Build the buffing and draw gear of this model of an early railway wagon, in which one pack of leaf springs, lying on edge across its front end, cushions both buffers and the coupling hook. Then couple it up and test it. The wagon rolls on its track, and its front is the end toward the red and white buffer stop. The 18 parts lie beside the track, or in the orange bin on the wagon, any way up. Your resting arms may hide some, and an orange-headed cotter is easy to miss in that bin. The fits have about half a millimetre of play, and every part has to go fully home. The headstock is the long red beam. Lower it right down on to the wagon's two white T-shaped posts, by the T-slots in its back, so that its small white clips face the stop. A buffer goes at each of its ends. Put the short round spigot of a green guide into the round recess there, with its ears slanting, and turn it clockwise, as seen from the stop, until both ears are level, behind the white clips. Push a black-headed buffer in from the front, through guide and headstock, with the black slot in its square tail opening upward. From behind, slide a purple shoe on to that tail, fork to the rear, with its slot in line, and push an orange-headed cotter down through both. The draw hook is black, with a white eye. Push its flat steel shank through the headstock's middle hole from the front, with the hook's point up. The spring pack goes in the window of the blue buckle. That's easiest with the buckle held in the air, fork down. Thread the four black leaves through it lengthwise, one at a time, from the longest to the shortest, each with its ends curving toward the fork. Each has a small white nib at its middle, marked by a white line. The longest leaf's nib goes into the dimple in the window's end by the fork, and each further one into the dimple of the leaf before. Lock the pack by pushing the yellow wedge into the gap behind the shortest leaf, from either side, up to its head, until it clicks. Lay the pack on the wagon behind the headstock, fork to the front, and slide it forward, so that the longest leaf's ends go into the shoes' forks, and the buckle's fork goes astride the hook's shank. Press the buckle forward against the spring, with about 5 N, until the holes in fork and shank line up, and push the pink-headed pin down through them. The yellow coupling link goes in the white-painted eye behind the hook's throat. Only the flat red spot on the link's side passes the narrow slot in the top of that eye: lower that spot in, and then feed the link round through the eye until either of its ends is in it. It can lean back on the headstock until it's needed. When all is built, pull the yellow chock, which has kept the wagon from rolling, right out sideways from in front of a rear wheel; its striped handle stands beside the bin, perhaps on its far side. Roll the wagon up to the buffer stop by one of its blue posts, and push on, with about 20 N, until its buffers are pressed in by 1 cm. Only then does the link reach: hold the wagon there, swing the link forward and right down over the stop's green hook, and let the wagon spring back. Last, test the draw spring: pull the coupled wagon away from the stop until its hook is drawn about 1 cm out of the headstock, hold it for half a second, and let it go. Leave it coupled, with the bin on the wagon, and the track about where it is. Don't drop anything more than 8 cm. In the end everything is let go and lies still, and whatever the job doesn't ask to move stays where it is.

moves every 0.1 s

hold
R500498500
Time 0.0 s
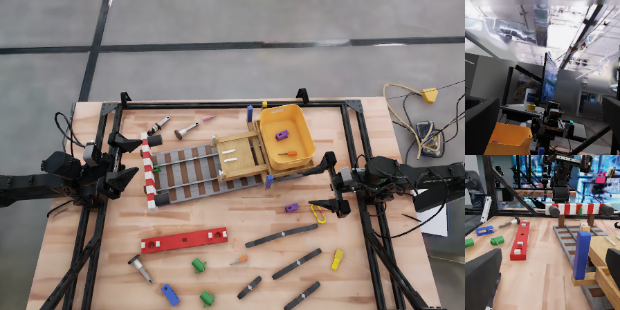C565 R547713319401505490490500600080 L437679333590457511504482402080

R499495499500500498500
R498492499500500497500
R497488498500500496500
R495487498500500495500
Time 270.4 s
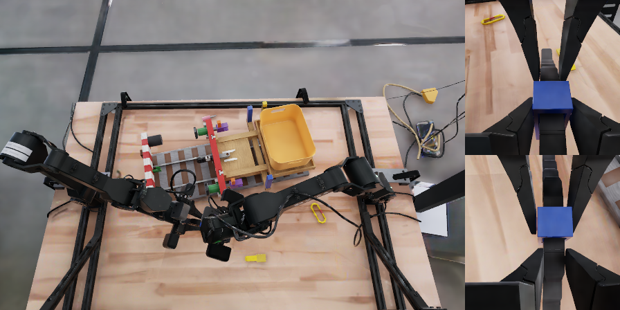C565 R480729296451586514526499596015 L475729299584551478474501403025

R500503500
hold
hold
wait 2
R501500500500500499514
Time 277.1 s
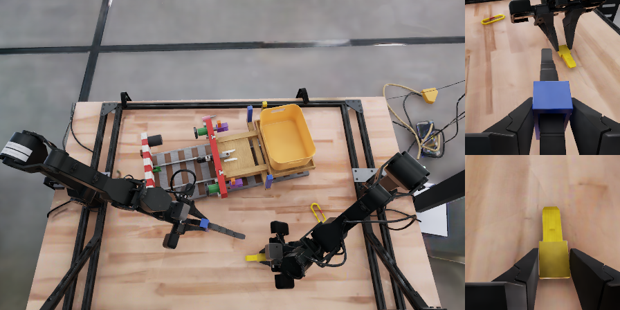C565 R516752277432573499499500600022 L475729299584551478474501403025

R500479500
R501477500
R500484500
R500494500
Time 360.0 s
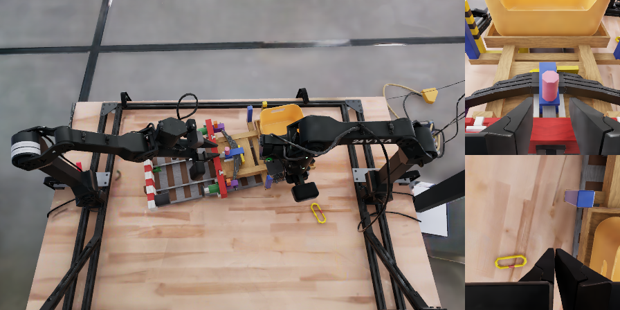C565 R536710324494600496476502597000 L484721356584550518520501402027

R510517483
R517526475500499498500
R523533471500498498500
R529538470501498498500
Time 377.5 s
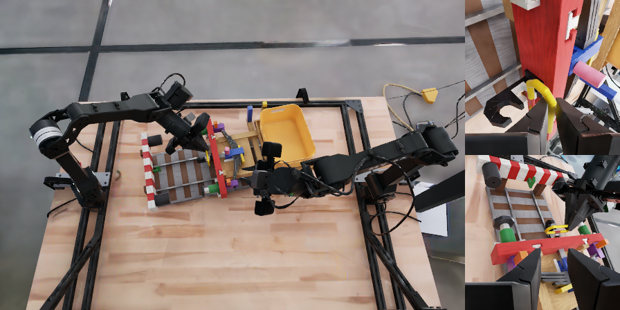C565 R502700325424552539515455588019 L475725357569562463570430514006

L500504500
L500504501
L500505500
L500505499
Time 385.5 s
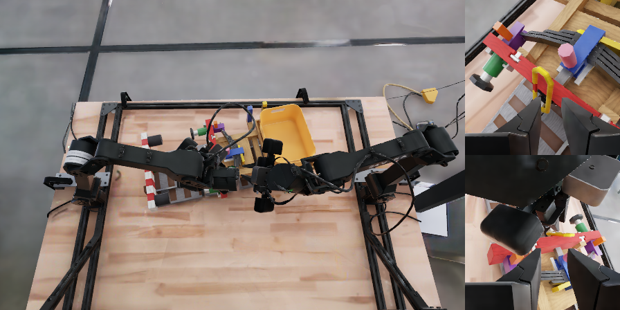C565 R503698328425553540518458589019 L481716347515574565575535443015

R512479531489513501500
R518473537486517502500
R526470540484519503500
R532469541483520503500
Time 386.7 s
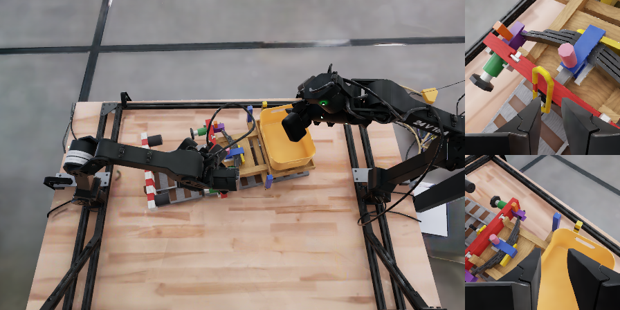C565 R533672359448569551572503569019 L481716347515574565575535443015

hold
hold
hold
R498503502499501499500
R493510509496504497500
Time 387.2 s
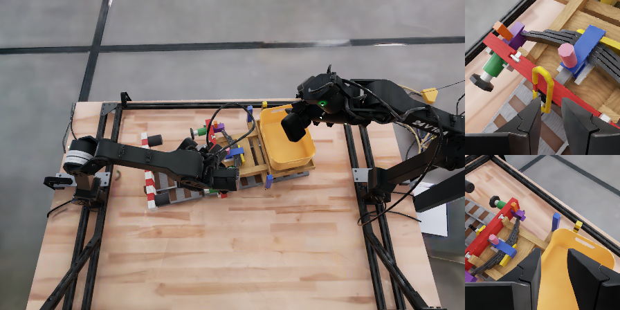C565 R532673360449569551573503568019 L481716347515574565575535443015

R486520519492508494500
R481530529489512492500
R480540537486515491500
R481548543484517490500
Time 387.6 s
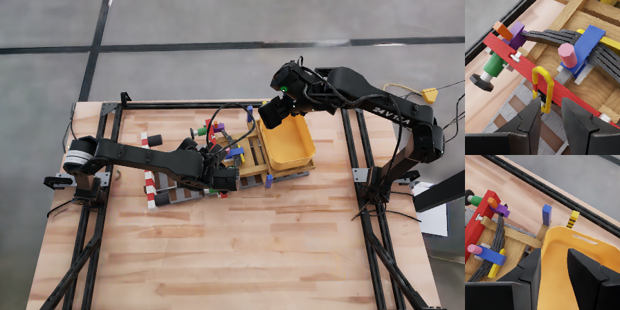C565 R525686372466582546584505553019 L481716347515574565575535443015

R486553546483518490500
R492556545483519490500
R498555542484519491500
R501550537486517493500
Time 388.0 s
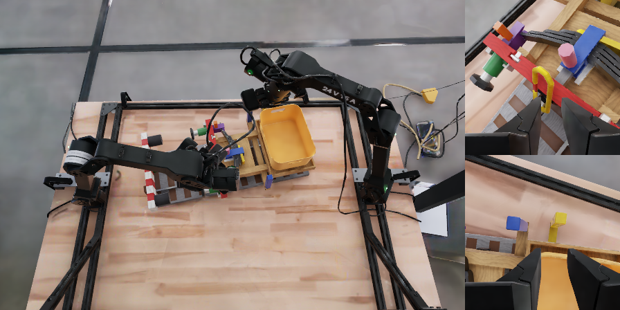C565 R523708390489594532596502529019 L481716347515574565575535443015

R504539528490513495500
R503524517494508497500
R501510506497503499500
hold
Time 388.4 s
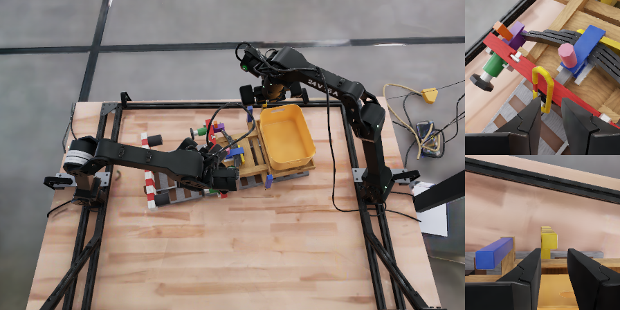C565 R524717396495597525598500519019 L481716347515574565575535443015

hold
hold
hold
R498507502500500499517
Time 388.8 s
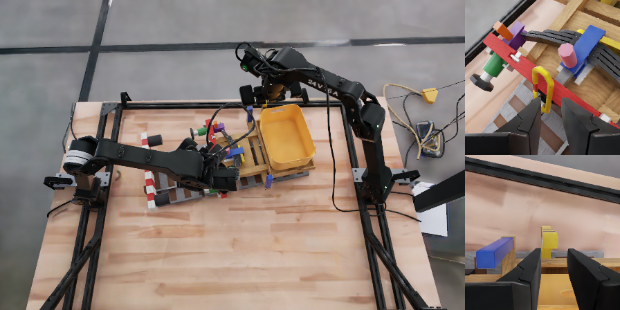C565 R524717396495597525598500519022 L481716347515574565575535443015

R497513504500500499517
R497510503500500500511
R499509503
R499509503
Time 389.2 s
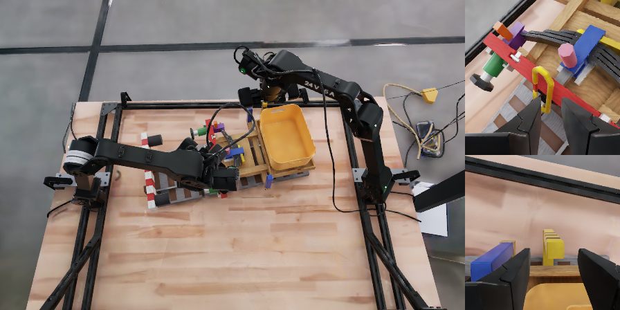C565 R523721397495597525598500519035 L481716347515574565575535443015

R500510503
R499508502
R499506502
R499505501
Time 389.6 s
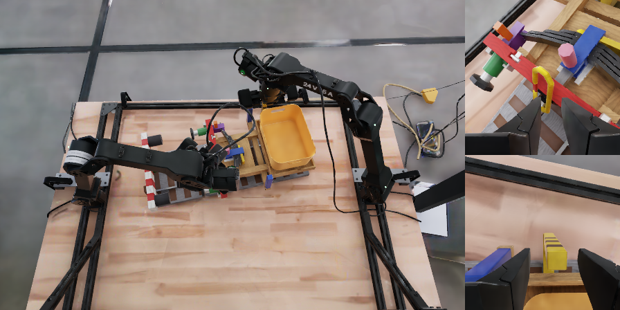C565 R523724398495597525598500518035 L481716347515574565575535443015

R500504501
R500504501
R500504501
R500505501
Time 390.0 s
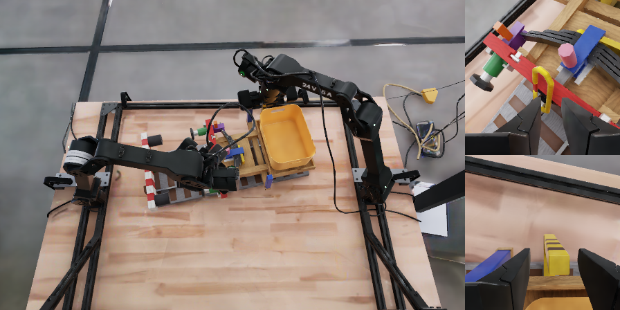C565 R522726398495597525598500519035 L481716347515574565575535443015

R500503501
hold
hold
hold
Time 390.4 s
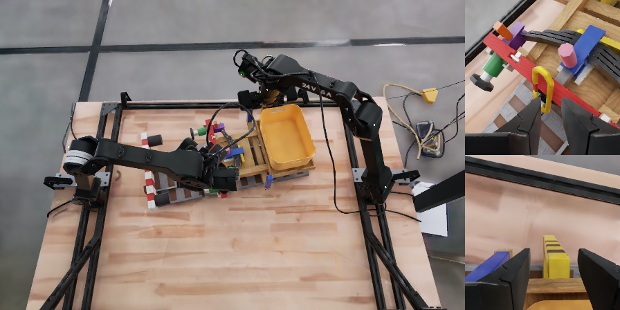C565 R522726398495597525598500519035 L481716347515574565575535443015

R500500500500500500464
R500500500500500500464
R500500500500500500476
R500500500500500500487
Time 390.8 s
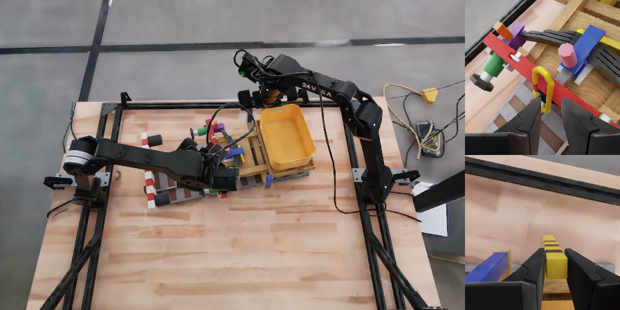C565 R523726399496597525598500518014 L481716347515574565575535443015

R499500499500500500487
R500500500500500500487
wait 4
R498500509
R496500517
R496500518
R498500510
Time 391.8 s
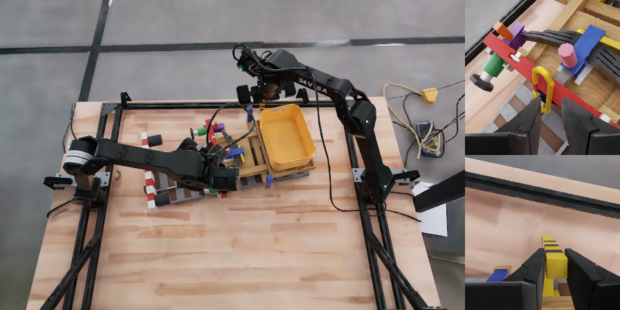C565 R522726404496597525598500519014 L481716347515574565575535443015

R498500508
R498500509
R498499509
R498500507
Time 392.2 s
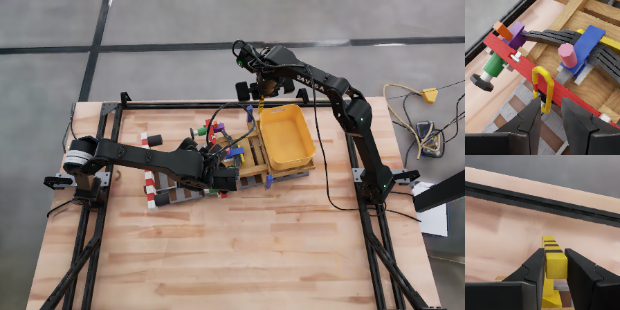C565 R521726407496597525598500519014 L481716347515574565575535443015

R499500506
R499499505
R499500505
R499500505
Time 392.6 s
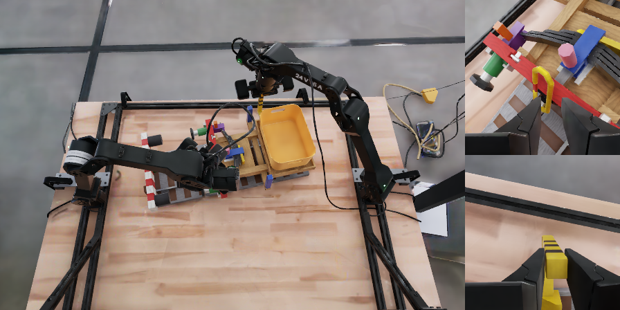C565 R521726409496597525598500519014 L481716347515574565575535443015

R499499505
R500500503
hold
hold
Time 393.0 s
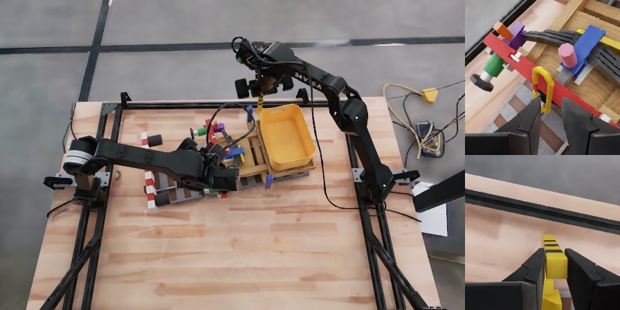C565 R521726410496597524598500519014 L481716347515574565575535443015

hold
R499500501501500500521 L497496501497495497500
R499500501501500500521 L494490503494489493500
R500500500500500500517 L495490503495490494500
R501500499 L495490502495490494500
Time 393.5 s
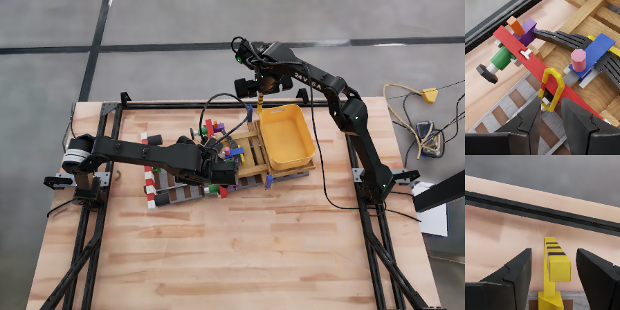C565 R520726410495597525598500519033 L479713348513577563583526451015

L494489503494488493500
L495492502495490494500
R500494499 L495495502495491494500
R501488497 L495495501495490494500
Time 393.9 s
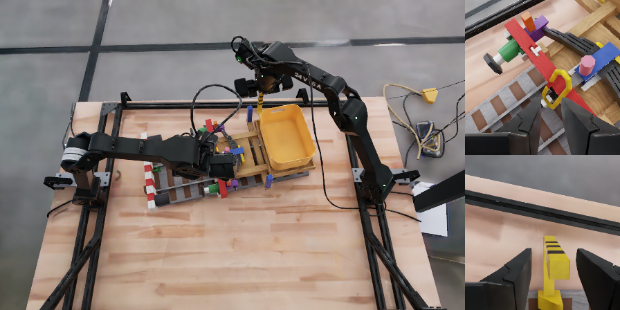C565 R520725410495597525598500519033 L477710349511580559591516462015

R501487496 L495495501495490494500
R501488496 L495496502495489495500
R501487497 L494496502494488494500
R501488497 L495496501495490495500
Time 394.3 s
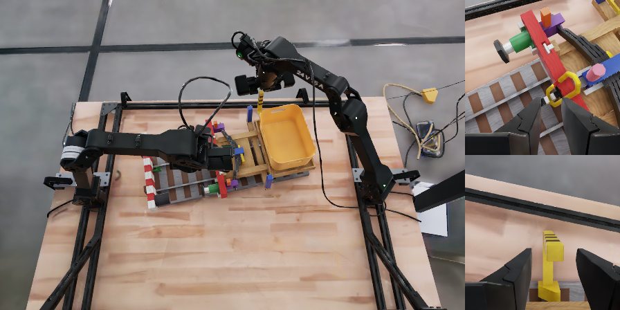C565 R520720409495597525598500519033 L475708350508583555597506476015

R501495498 L494497501495488494500
L493496502494486493500
L492497503493483492500
L492497502493483492500
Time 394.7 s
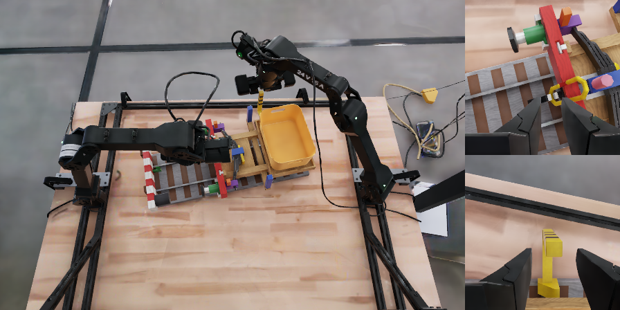C565 R521719408495597524598500519033 L472707351506587549600496496015

L492497501493483492500
L492498501493483493500
L492499501493483493500
L493499501493483493500
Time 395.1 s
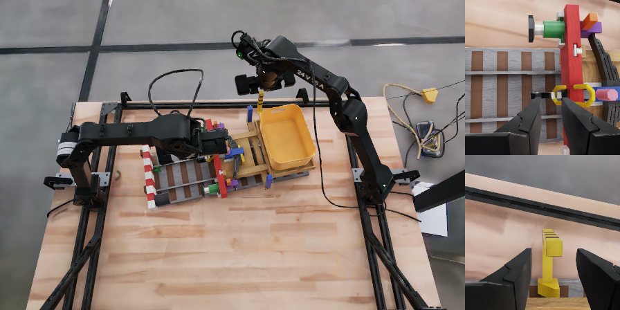C565 R521719408495597525598500519033 L469706351504591542597487521015

L492499501493483494500
L492499501494482494500
L493499500494482494500
L493500500494482494500
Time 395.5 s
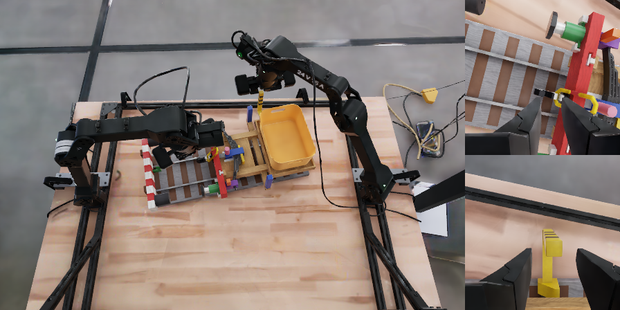C565 R521719408495597525598500519033 L466706352502594535587481545015

L492501500494482495500
L492500500494482495500
L493500499494482495500
L493501499494482495500
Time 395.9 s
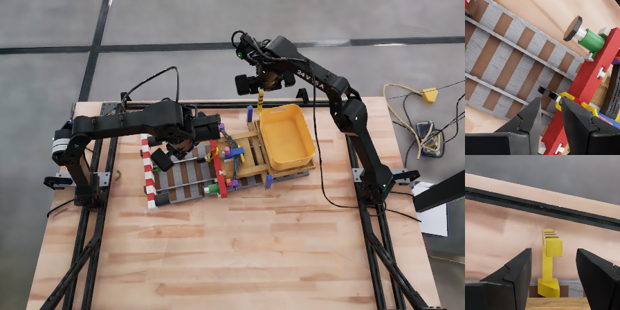C565 R521719408495597525598500519033 L463706351500596528572480567015

L493502499494482495500
L492502499494481496500
L493503499494481496500
L493503498494482496500
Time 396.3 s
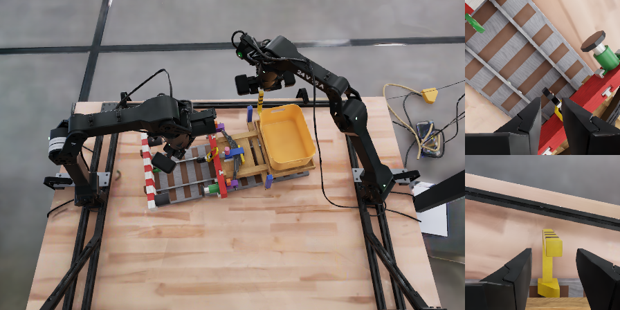C565 R521719408495597525598500519033 L460707351500598521551482584015

L493504498494482497500
L493503498494482497500
L493504498494481497500
L493505498494481497500
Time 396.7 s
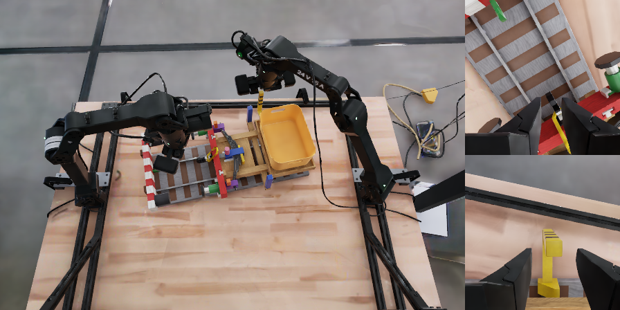C565 R521719408495597525598500519033 L457708350499599513527488596015

L495506499494483497500
L496506499495486498500
L496505498496488498500
L497505498497490499500
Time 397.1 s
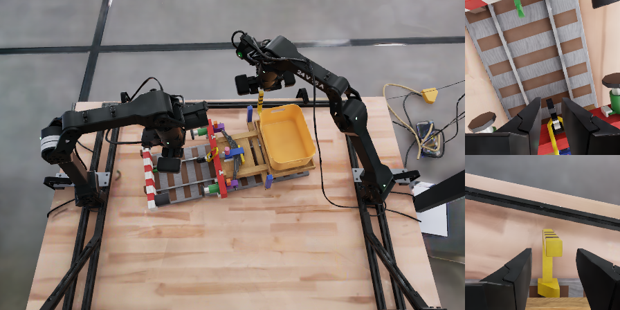C565 R521719408495597525598500519033 L455710350500600507508493599015

L498505499498492499500
L498504499498493500500
L498504499498493500500
L497504499498494499500
